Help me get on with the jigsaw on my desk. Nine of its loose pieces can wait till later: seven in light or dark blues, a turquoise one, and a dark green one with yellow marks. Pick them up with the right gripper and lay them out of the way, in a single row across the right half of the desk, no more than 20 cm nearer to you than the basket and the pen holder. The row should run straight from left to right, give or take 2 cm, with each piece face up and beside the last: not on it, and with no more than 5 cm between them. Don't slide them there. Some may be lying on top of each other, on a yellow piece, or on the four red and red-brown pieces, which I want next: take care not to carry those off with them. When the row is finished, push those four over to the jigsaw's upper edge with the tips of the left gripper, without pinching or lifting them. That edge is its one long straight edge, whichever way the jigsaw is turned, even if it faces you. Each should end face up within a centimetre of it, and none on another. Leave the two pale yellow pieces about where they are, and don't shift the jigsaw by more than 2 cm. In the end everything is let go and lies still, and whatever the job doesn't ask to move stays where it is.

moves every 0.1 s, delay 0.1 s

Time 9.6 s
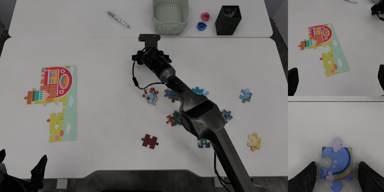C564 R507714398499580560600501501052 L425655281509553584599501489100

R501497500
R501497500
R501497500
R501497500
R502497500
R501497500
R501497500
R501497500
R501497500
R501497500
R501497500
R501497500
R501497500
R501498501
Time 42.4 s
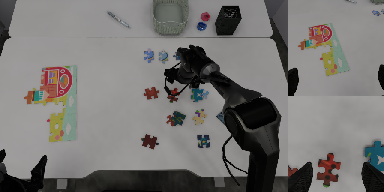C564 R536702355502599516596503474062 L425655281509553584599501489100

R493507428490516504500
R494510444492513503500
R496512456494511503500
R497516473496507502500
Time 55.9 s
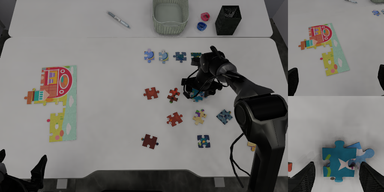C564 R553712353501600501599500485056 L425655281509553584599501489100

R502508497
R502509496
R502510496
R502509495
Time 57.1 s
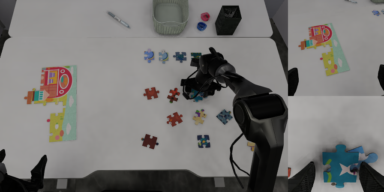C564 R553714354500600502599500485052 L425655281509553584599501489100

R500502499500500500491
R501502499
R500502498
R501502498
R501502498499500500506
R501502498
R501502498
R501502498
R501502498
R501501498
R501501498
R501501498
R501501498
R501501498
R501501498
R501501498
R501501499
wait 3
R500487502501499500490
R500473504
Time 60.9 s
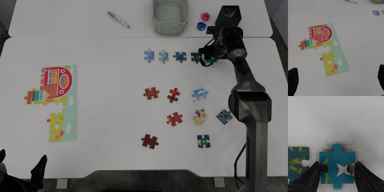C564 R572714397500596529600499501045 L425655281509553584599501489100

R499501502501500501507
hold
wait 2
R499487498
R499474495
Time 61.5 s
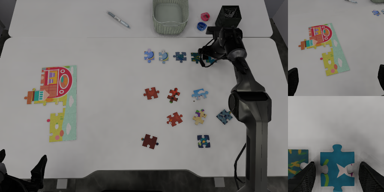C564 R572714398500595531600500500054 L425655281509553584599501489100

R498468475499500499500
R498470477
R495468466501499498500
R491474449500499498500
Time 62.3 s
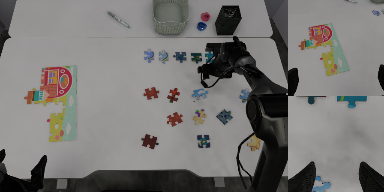C564 R567705365500598518600499502054 L425655281509553584599501489100

R487492419496499499500
R486495418496499500500
R485497417495500501500
R486500421495500501500
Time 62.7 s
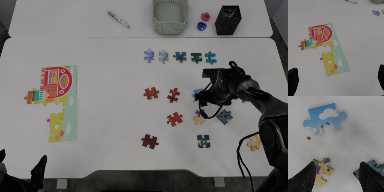C564 R562704339501599510600499503054 L425655281509553584599501489100

R487503426496500501500
R489506441497500501500
R491508455
R494511474500501501500
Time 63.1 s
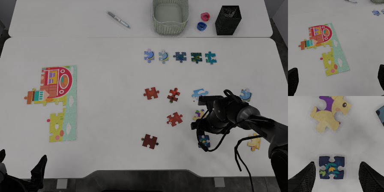C564 R558706313501600501600499505054 L425655281509553584599501489100

R497514486500501500500
R498509496
R499505500
hold
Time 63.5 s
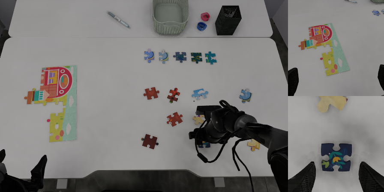C564 R556710306501600500600499504054 L425655281509553584599501489100

hold
hold
R500503500
R501505500502499499500
R501506500
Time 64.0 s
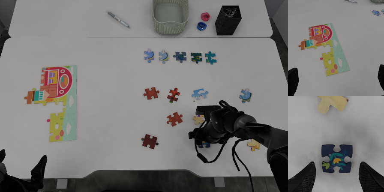C564 R556711306500600500600500503054 L425655281509553584599501489100

R501507500
R500508500500500500500
R500507500
R500507500
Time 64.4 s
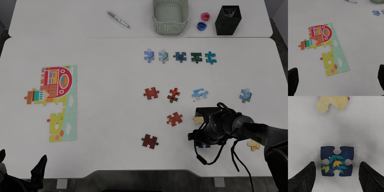C564 R556713306501600501600499503054 L425655281509553584599501489100

R500507500
R500508501
R500509501
R500500500
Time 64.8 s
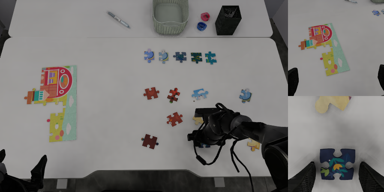C564 R556715306501600501600499504054 L425655281509553584599501489100

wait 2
R501499500
R501498500
R501497499
R501497499
R501499499
hold
R500499500500500500483
R500499499500500500483
R501499499500500500491
R501499499500500500495
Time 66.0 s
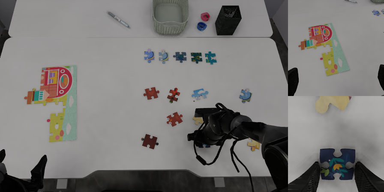C564 R556715305501600501600499503043 L425655281509553584599501489100

R501499499500500500495
R500499499500500500495
R501499499500500500505
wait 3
R501487503501500500490
R501476507502499500490
R509466527504499500490
R516461546505499499490
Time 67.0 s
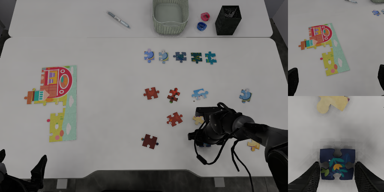C564 R556711306501600502600499503043 L425655281509553584599501489100

R524467566507499499490
R528475576507498499490
R529485581507499499490
R528490582507500500490
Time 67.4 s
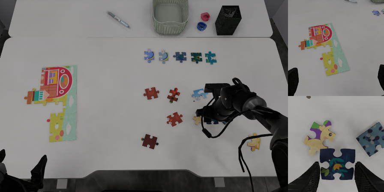C564 R563702327501600509600499502043 L425655281509553584599501489100

R528492583507500500490
R529493584508500500490
R529495585508499500490
R529497585508499500490
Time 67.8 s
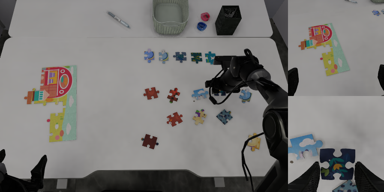C564 R573701355501599517600499502043 L425655281509553584599501489100

R529500584508500501490
R529503582508500501490
R526509573507500501490
R523513564507500500490
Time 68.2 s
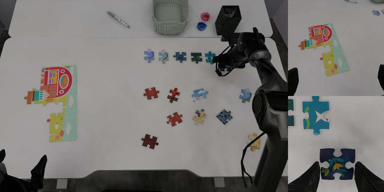C564 R583703382501597525600499501043 L425655281509553584599501489100

R516517542504500500506
R511518525
R506518512
R504518506
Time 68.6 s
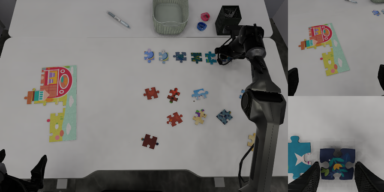C564 R588711396501596529600499500043 L425655281509553584599501489100

R500511504
R497505504503500500500
R497503502502500500514
R499501501501500500511
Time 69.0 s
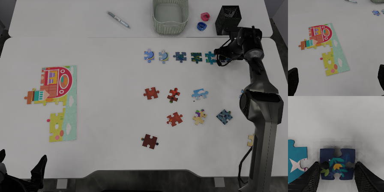C564 R588714397501596529600499500046 L425655281509553584599501489100

R500499501501500500506
R499498501
R499498501
R499498501
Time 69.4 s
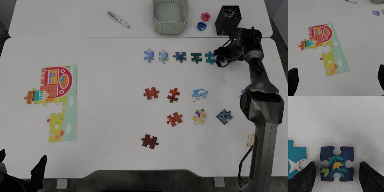C564 R588714397501595530600499500055 L425655281509553584599501489100

hold
hold
R499498501
R499498501
hold
hold
R499498501
R499498501
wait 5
R500483500501501500500
R500466500501502500500
R490462483498516504505
R480463467495529507505
R468475452492541510500
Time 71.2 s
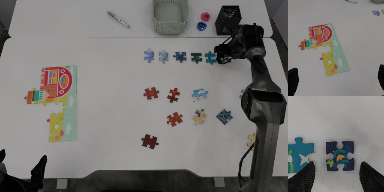C564 R587709395500596529600501496056 L425655281509553584599501489100

R463486446490547511500
R461494443490551510500
R462497442490553509500
R462500444490553507500
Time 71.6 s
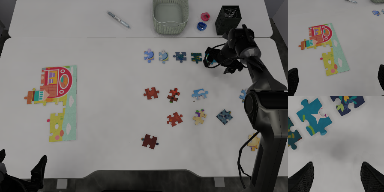C564 R574702378501599517586508449059 L425655281509553584599501489100

R462502446490551506500
R469506456492543504500
R475510465493535503500
R486516479495522501500
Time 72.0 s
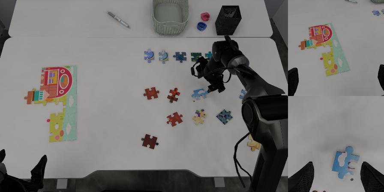C564 R560703360501600505545504411059 L425655281509553584599501489100

R494521487496513500500
R499515495498506500500
R501511498498503500500
R502506499
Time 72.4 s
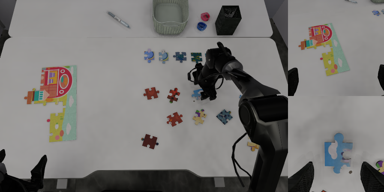C564 R556708354500600501527501404059 L425655281509553584599501489100

R502504499
R502503499
R502503499
R503503499
R503503499
R502503499
R502503499
R502503499
R502503499
R502503499
R502503499
R501502500
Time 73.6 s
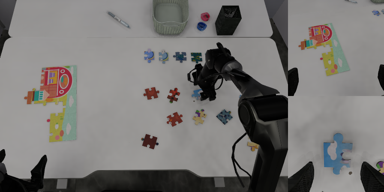C564 R555709354500600500527500404059 L425655281509553584599501489100

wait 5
R501499502
R501499502
hold
hold
hold
R503501500
R505504500501501499500
R507506499
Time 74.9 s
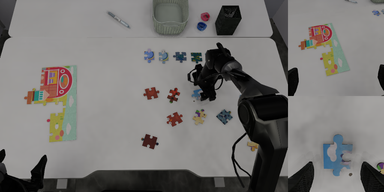C564 R556710354500600500527500404059 L425655281509553584599501489100

R508507498500501498500
R507506497
R504507496
R500509495
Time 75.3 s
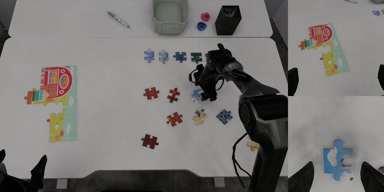C564 R557711354501600501525501403059 L425655281509553584599501489100

R498510495
R498509495498499500500
R499510496
R499510496
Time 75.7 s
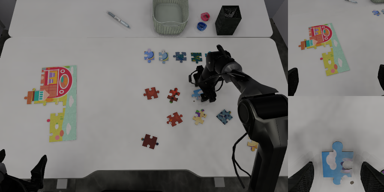C564 R557713354501600500524500403059 L425655281509553584599501489100

R498511496
R498511496
R499512496
R499513495
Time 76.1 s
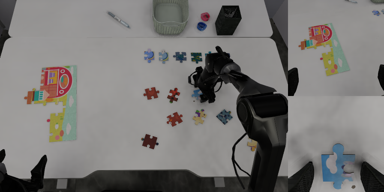C564 R557715355501600501524500403059 L425655281509553584599501489100

R499516494
R500500500500500500500
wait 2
R500502499
R500502499500500500477
R500502499500500500477
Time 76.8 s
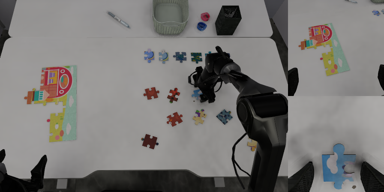C564 R557715355501600501524500403059 L425655281509553584599502489100

R500502499500500500487
R500502498499500500495
R500502498499499500495
R500502498499499500495
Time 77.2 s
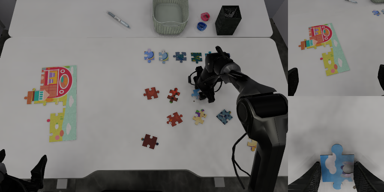C564 R557715355501600501524501403041 L425655281509553584599502489100

R500502498499500500505
R500502499
R500502499
R500502499
R500502498
R500502498
R500502499
R500502498
R500502498
R500502499
R500502498
R500502498
R500502498
R500502498
R500502498
R500502498
R501501498
R500501499
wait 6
R502487502501498500490
R504472505502497500490
R520460519506486498490
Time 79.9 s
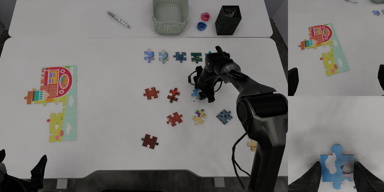C564 R557714355501600501524501403041 L425655281509553584599502489100

R534450533509475497490
R549459546512462496490
R557472552512454494490
R559484555513449492490
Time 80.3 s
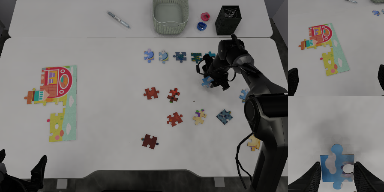C564 R567704366501600510549508413041 L425655281509553584599502489100

R559491556513448490490
R558494556513448488490
R557496557514448487490
R551503552513453487490
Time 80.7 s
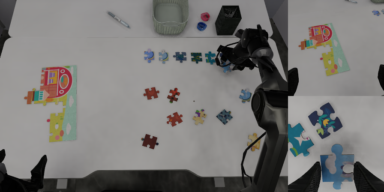C564 R588704384501597523588510454041 L425655281509553584599502489100

R546509546512458487490
R531513533510471490506
R519515523508481493500
R508514512504491496500
